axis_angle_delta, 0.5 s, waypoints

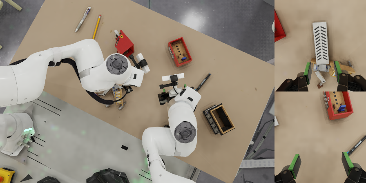R 478 -219 114, 49 19 -85, 58 -80 16, 82. L 415 4 74, 0 1 -100, -55 -84 -1, 48. Camera 275 -137 1181, 11 6 -99, 43 -90 0

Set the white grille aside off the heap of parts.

right gripper: 8.2
left position: 0.1 0.1 -4.7; rotation: -0.21 -0.97 0.09 0.1; gripper: 4.8
